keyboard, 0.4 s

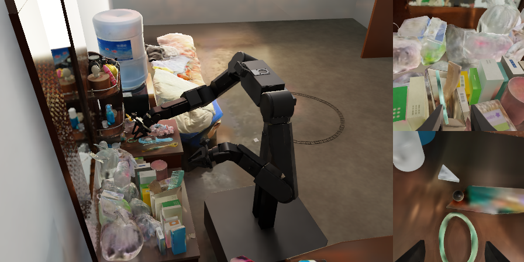R -344 1221 1740, -70 67 -24, -32 0 95, 48. L -25 1096 1354, -95 31 -6, -9 -6 99, 23. Base. Camera 1254, 0 56 83, 100 0 0

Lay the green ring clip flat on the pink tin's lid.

R> a14 f17 s3 l1 x1
